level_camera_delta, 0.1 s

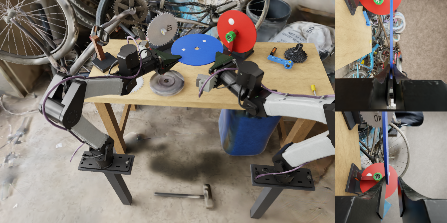R 145 589 714, -54 -2 84, 1 -100 -2, 22. L 0 599 736, 84 0 55, -1 -100 2, 4. Camera 1332, -5 78 62, 100 6 0

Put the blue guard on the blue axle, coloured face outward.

R522510490497499497500 L499499499501500500496
